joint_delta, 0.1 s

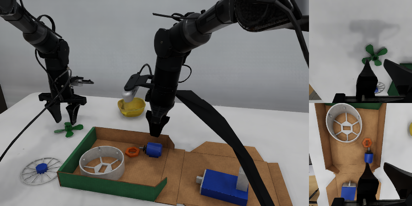R joints 37 134 -104 5 53 -53, 369 33 94, 7 17 -98, 100 0 7, 43. L joints 3 133 -91 2 50 2, 437 332 41, 0 0 -100, 0 -100 0, 45. Camera -167 -73 435, 88 18 -45, 20 -98 0

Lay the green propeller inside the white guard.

R500500500500500500501 L501517502499480500501
